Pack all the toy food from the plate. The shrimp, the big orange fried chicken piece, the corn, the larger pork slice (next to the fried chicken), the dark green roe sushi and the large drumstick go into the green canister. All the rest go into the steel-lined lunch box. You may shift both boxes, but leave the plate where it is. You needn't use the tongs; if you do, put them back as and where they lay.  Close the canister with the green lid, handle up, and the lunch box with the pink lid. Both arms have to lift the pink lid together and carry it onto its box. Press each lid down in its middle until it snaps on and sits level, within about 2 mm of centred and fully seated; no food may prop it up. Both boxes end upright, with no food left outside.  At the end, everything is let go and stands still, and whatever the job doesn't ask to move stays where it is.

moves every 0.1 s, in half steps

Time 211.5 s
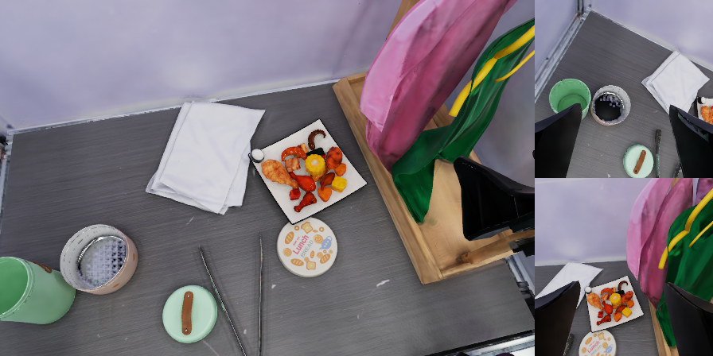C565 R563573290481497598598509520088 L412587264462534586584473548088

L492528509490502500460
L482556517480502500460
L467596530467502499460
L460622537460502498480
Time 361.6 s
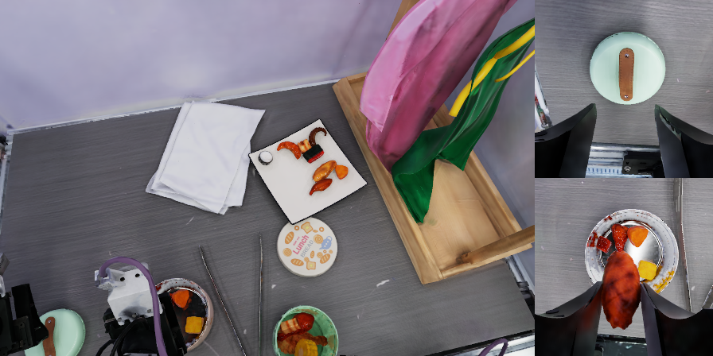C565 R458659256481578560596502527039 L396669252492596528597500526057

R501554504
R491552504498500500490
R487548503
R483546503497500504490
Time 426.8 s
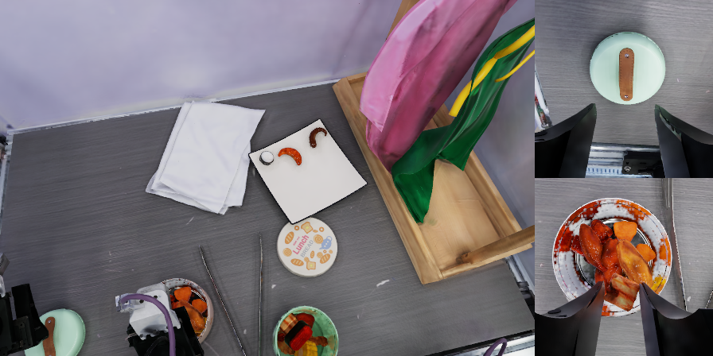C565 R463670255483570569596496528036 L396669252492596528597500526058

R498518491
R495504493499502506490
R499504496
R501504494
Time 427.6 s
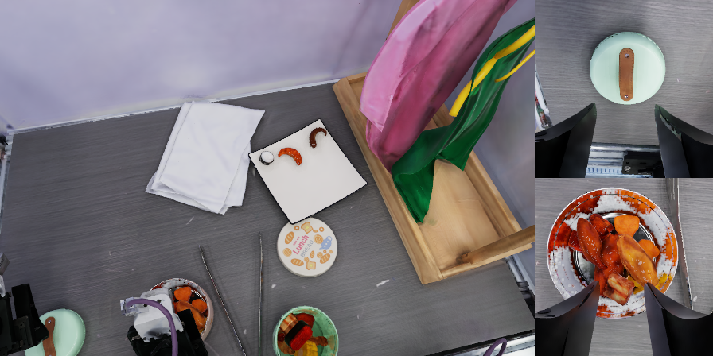C565 R463673254482570569596497527047 L396669252492596528597500526058

R498490500
R498488500
R500488500
R502466500
R506442499500500500500
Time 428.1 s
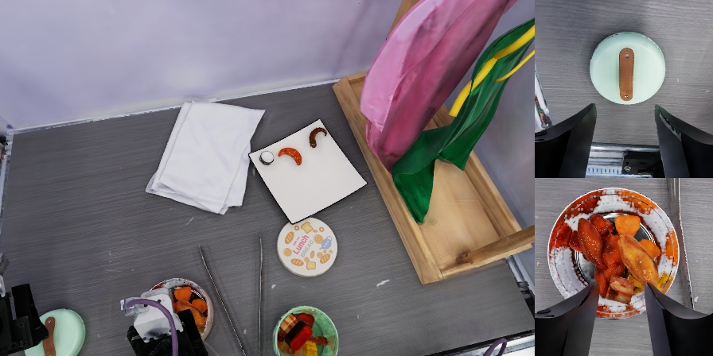C565 R463673254482570569596497527047 L396669252492596528597500526058

R504418499500500502500
R498398500499498506500
R510418529500500508484
R529446557501500504484
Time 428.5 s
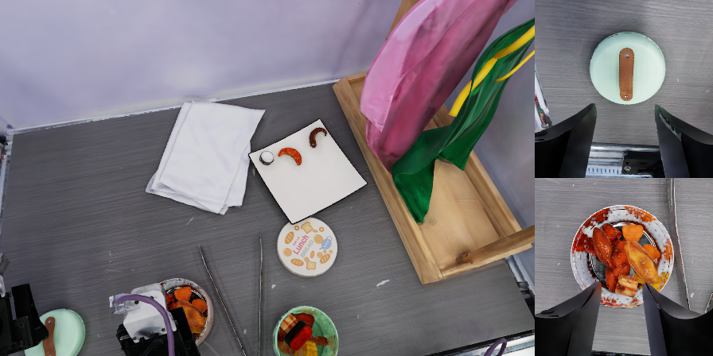C565 R461663254479569569596502527043 L396669252492596528597500526058

R557472600502504498488
R573488633503508495500
R581496653501510494500
R579496651501510494500
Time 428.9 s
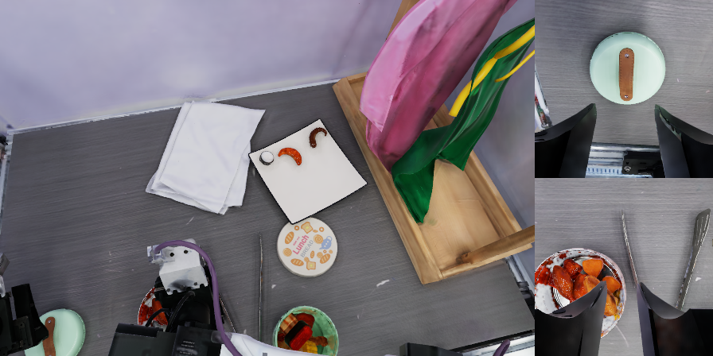C565 R475660274487568573598498520032 L396669252492596528597500526058

R575494642499506496500
R570494635498504498500
R571506633497502495500
R570518635495502493500
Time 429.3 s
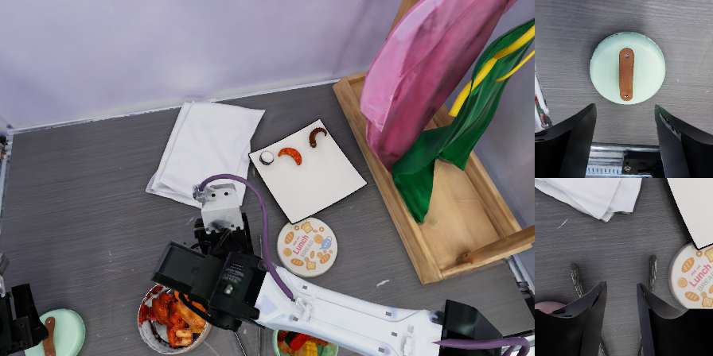C565 R488660296496567574599494511032 L396669252492596528597500526058

R568518637495502495500
R565516638496502497500
R565516640496502497500
R565518640498502498500
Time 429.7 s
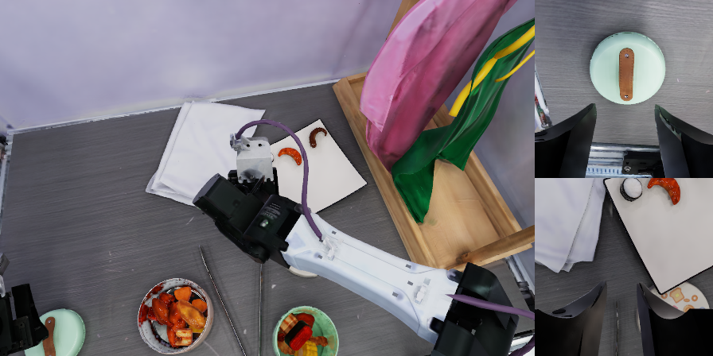C565 R502660318503566575600492502032 L396669252492596528597500526058

R565530638497502495500
R565540642495502495500
R562544644495502495500
R564542644495502497500
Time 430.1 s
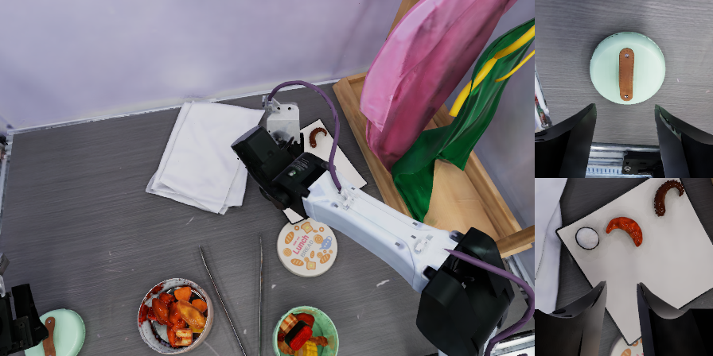C565 R514663336511566574599488495032 L396669252492596528597500526058

R566538644496504497500
R566538644496504497500
R560544627496504499500
R555552607494504499500
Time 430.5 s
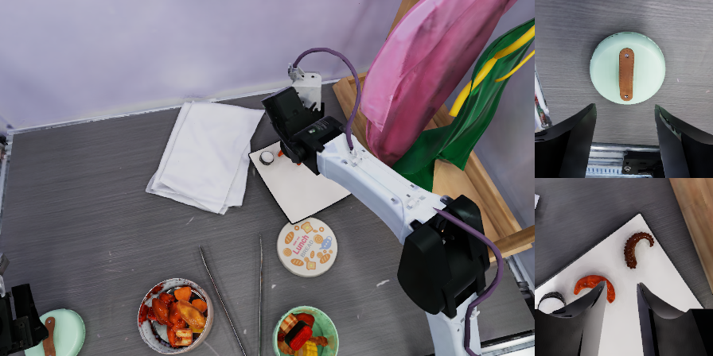C565 R528667359520565573598486486032 L396669252492596528597500526058

R531546566492498500500
R509534537494494501500
R497524514493490503500
R490518508493490503500
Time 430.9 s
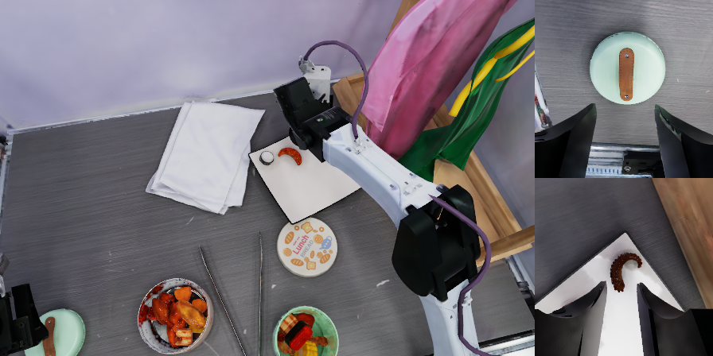C565 R533670365523565572597484483032 L396669252492596528597500526058

R490518508493490503500
R490518508493492503500
R492518509495494503500
R497518505496496501500
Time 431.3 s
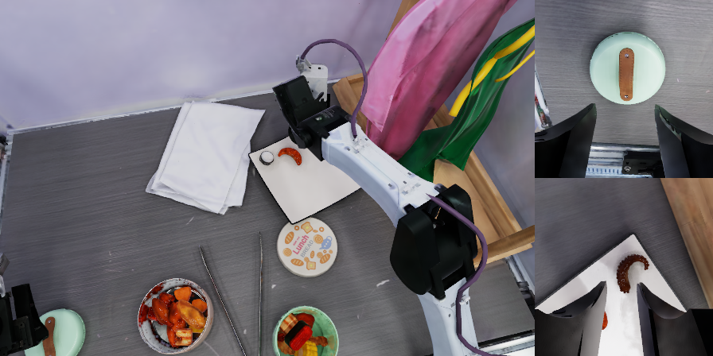C565 R531670366520566573598486486032 L396669252492596528597500526058

R500516500
R500506500
hold
hold
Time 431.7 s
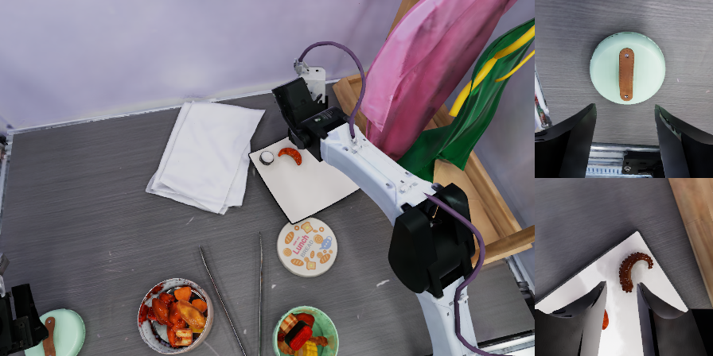C565 R530673365518567572598486488032 L396669252492596528597500526058

hold
R507504495500492500500
R510510492500482500500
R513532495500482500500
R514532503504488503500
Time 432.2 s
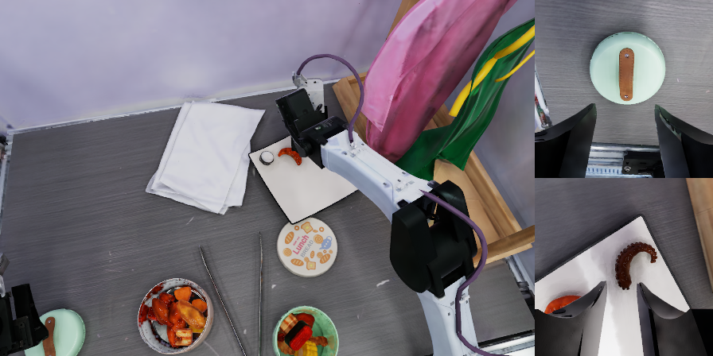C565 R533682363517571568598482495032 L396669252492596528597500526058

R508514522513494507500
R502514529516496510500
R501510523513498507500
R501506515509498506500
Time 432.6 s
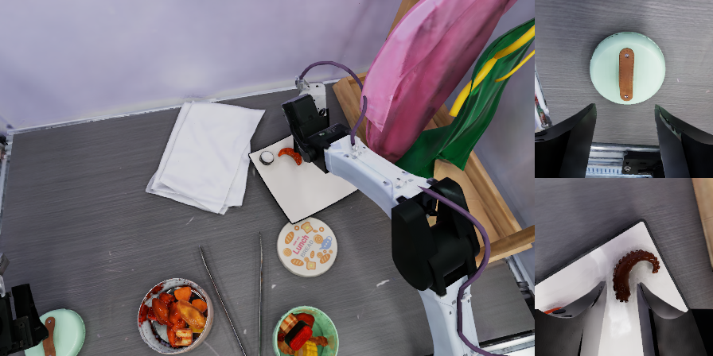C565 R533685365514569571599484497032 L396669252492596528597500526058

R500500510507500504500
R501504504
R504506501
R504506499
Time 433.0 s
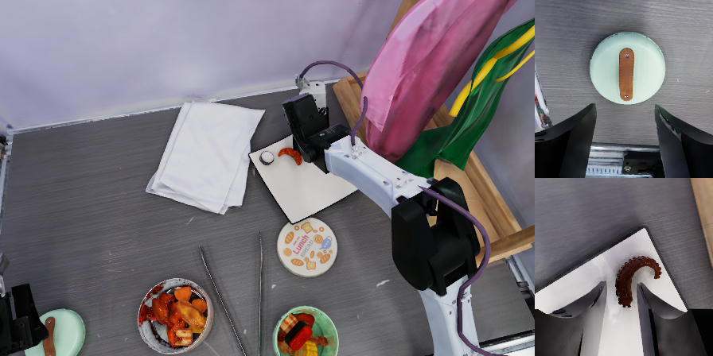C565 R533684366513567573599485497032 L396669252492596528597500526058

R504506499
R504502499
R504500499
R505498497
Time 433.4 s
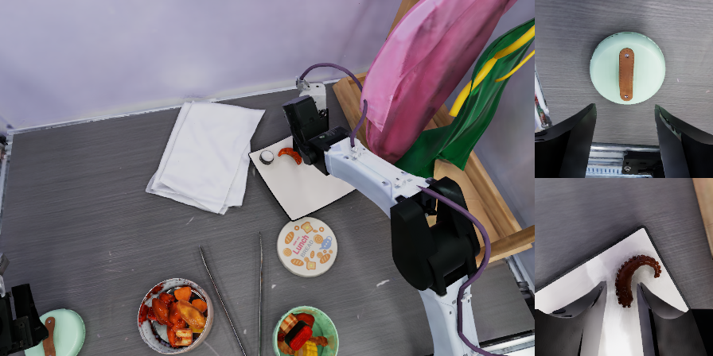C565 R533685366512567573599486496032 L396669252492596528597500526058

R505498497
R505498497
R505496497498500500469
R505496497498500500469
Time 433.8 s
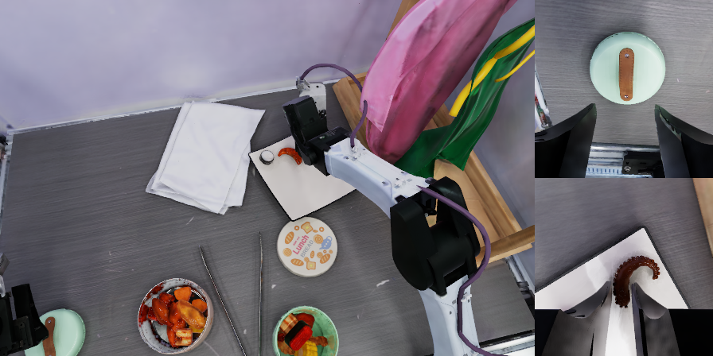C565 R533685366512567573599486496021 L396669252492596528597500526058

R505496497498500500480
R503496496498500500483
R501496496498500500483
R501496496498500500483
R501496496
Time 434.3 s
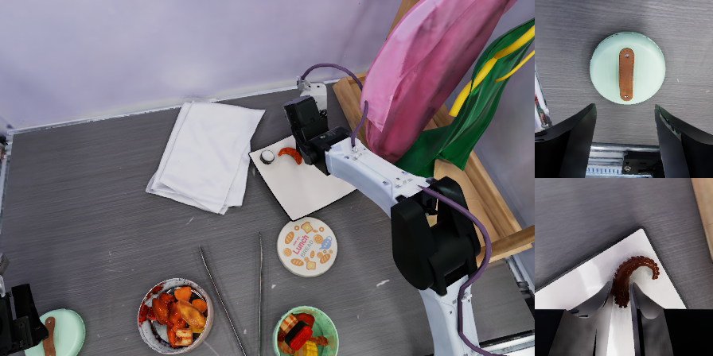C565 R533685366512567573599486496018 L396669252492596528597500526058

R501496496
R500496498
R498496500
R498496502
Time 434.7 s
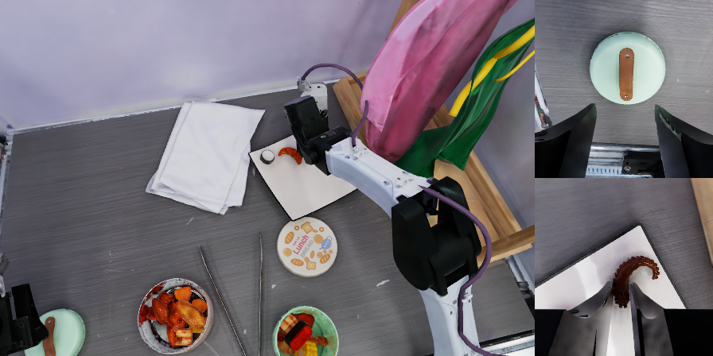C565 R534686366513568572599485496018 L396669252492596528597500526058

R498494502
R498496502
R498496502
R497496504
R495496503
R497496504
R497496504
R497496504
R497496504
R497496504
R497498504
R497498504
R497498504
R497496504
R498498502
R498498502
R498498502
R498498502
R498498502
R498498502
R493446494
R488396487502498500490
R468372467504486503490
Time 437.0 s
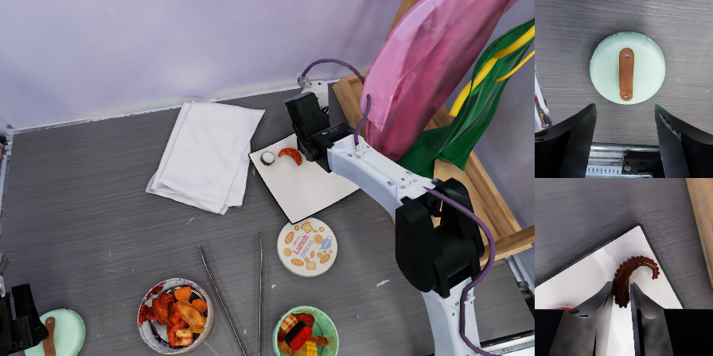C565 R534680365512568572599486497018 L396669252492596528597500526058

R453364451505476503490
R420398412503454505490
R392444378498436502490
R384494347491426496490
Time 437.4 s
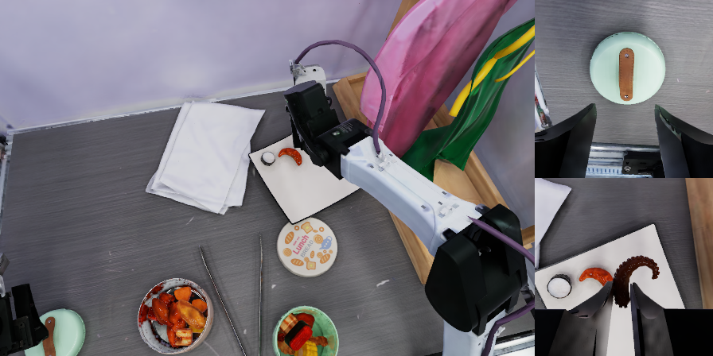C565 R524661353495566575598490516018 L396669252492596528597500526058

R382508347491422496490
R388500352494424499490
R389488357496424501490
R388480358499424504490
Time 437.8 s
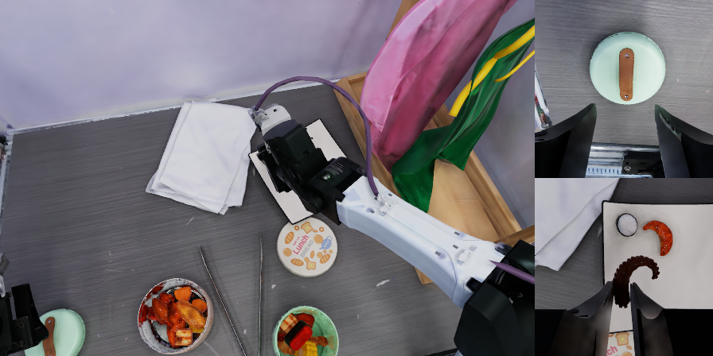C565 R511662332472570566587490547018 L396669252492596528597500526058

R388482358499424504490
R390494353497424504490
R391500353496424501490
R390510353496424501490
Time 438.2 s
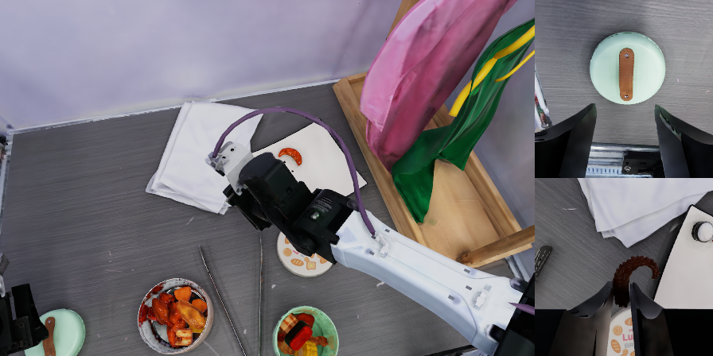C565 R494658311449570550565493576018 L396669252492596528597500526058

R387514354496424501490
R392522349496424501490
R395524346494422501490
R397530346494422499490
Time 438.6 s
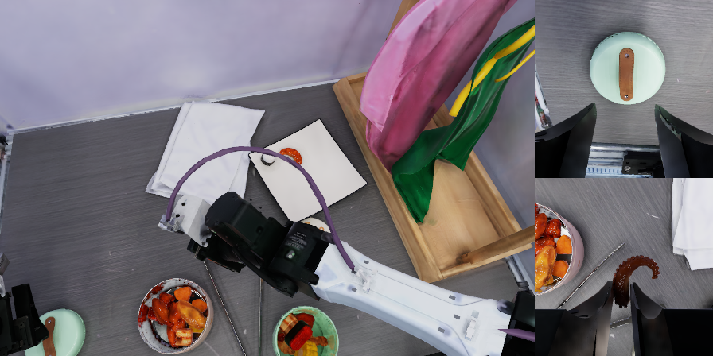C565 R479657289433569527533495594018 L396669252492596528597500526058

R397534346492422498490
R397540346493424496490
R401544345493424494490
R416550362493436493490
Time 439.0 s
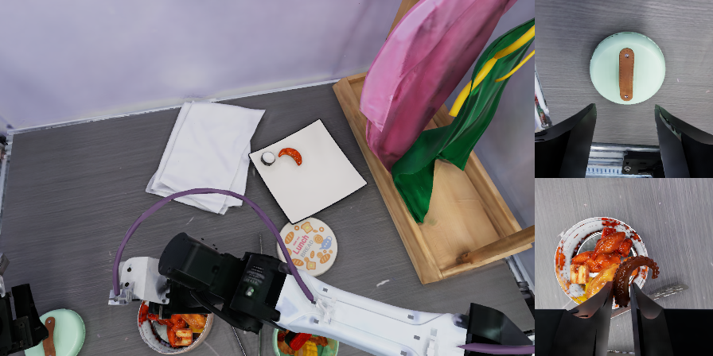C565 R461659265427568497492497600018 L396669252492596528597500526058

R431556380492446490490
R461552422494466491490
R483544456494480491490
R497534477496490491490
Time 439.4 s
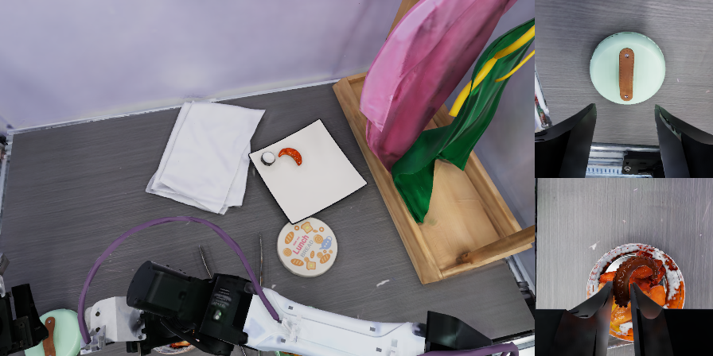C565 R455662254429569484476498597018 L396669252492596528597500526058

R497528485495494493490
R495528487497494493490
R495526487497494495490
R497526487497496495490
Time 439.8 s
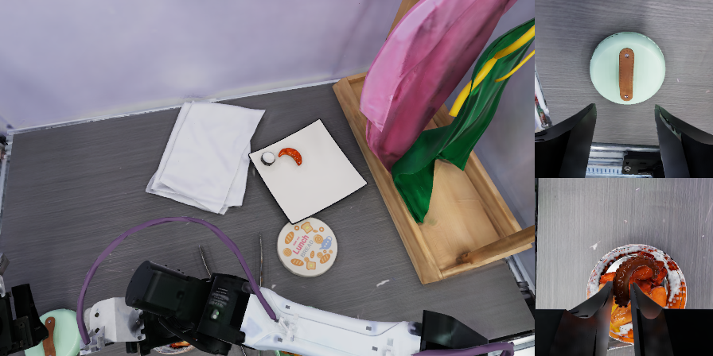C565 R454663254430569483475499597018 L396669252492596528597500526058

R499522487497496495490
R498512489
R499504494
hold
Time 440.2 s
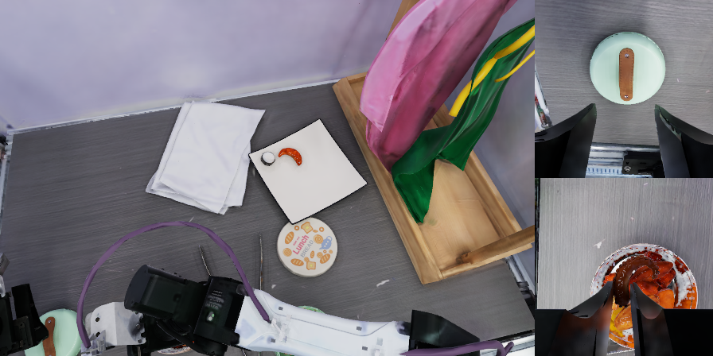C565 R454666252432571481473501596018 L396669252492596528597500526058

R498494502
R498494502
hold
hold
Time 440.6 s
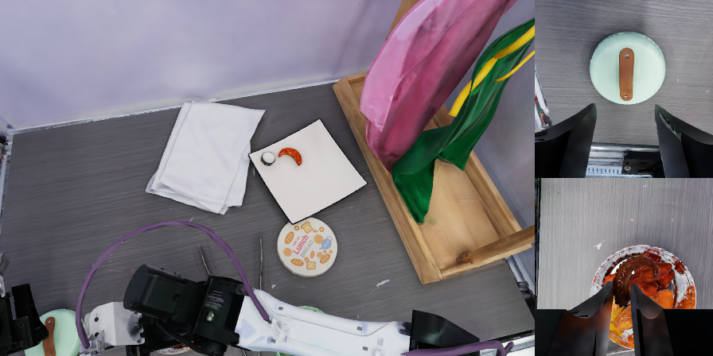C565 R454665252431570481473501596018 L396669252492596528597500526058

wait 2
R496524497
R493548493
R491572492
R491594492
R497580495
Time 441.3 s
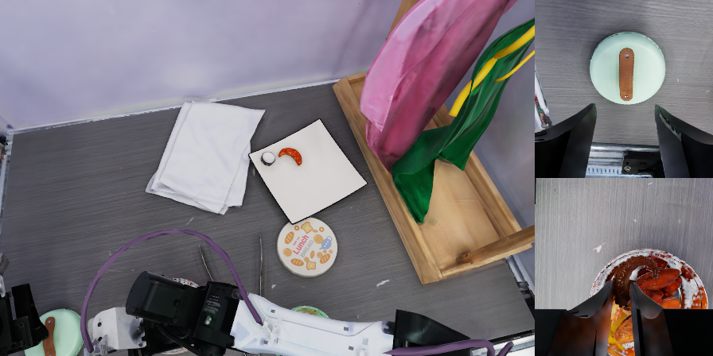C565 R453673251432570480472501596018 L396669252492596528597500526058

R498552500
R497522504
R497508504
R500510502
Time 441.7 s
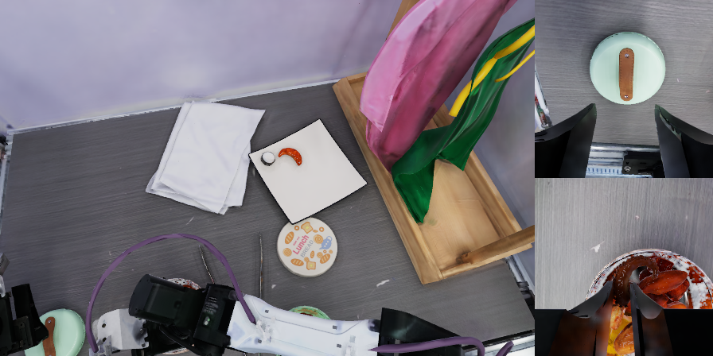C565 R453676251432571479472501596018 L396669252492596528597500526058

R500510502
R500510502502504500514
R502506502500504500511
R502502502500502500510
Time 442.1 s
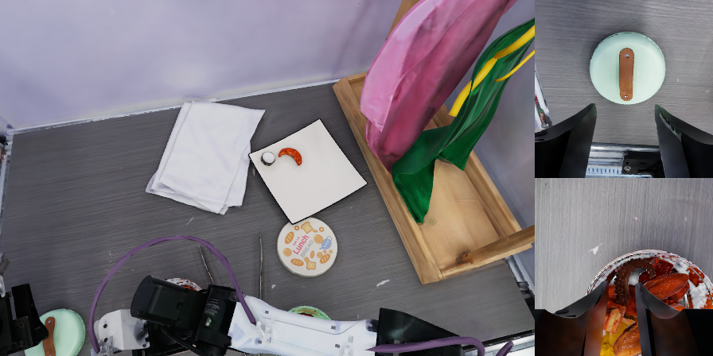C565 R452677251431570480473500596029 L396669252492596528597500526058

R504504501
R504502501
R504500503
R506458501
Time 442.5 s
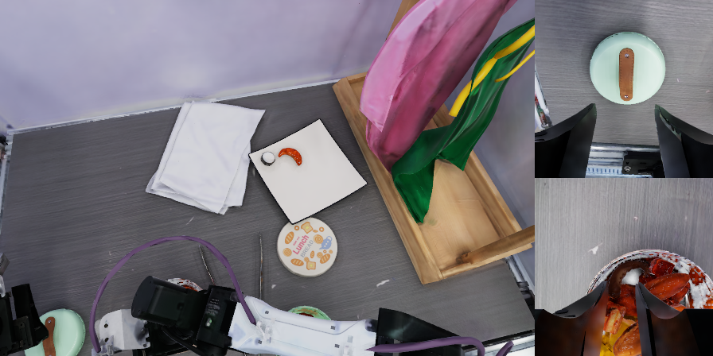C565 R452677251431570480473500596029 L396669252492596528597500526058

R510414500
R508384500
R498352502503502507500
R515370536503510507518
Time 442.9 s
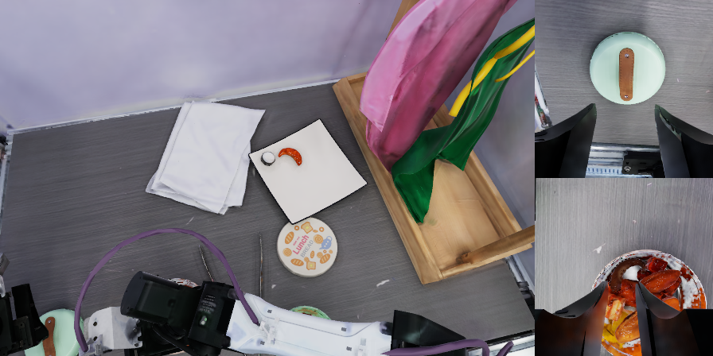C565 R452670251433571480473501596029 L396669252492596528597500526058

R543410568500518502518
R568438614496528497513
R579446651496538497500
R588460669495542495500
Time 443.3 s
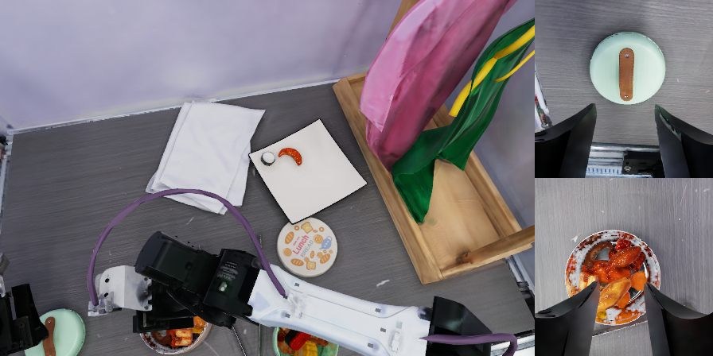C565 R459660267429570490487501599046 L396669252492596528597500526058

R589472661493540493500
R589478651493538493500
R586478646493538494500
R583472650495538497500
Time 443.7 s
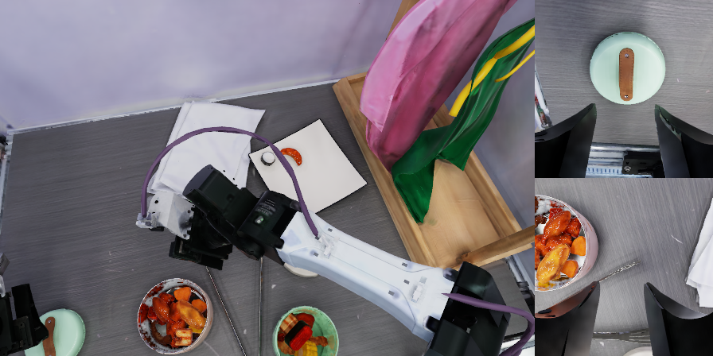C565 R472659292431573504509504600046 L396669252492596528597500526058

R581476653495538497500
R581488653493538494500
R581506653491540492500
R583524650489540492500
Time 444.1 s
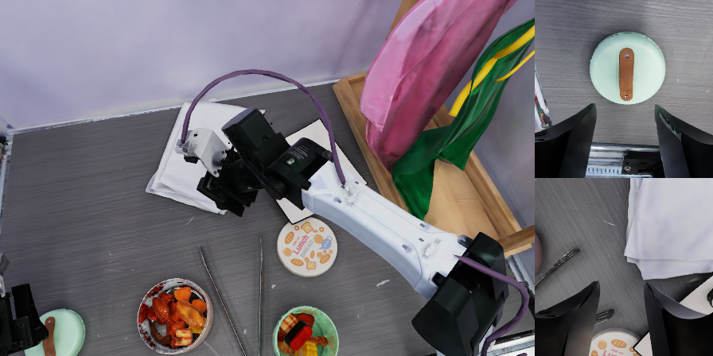C565 R482655314433572516527504596046 L396669252492596528597500526058

R585532650489542492500
R586544646491542492500
R584552646491542492500
R578564626491536492500
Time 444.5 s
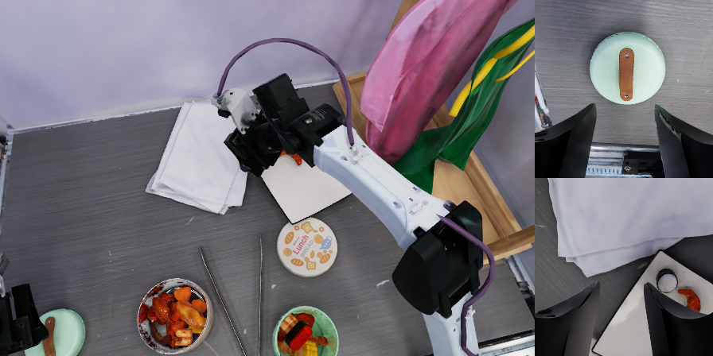C565 R493662338439574528547505588046 L396669252492596528597500526058

R571568611491530494500
R550548565491520494500
R530522533493510496500
R516498511
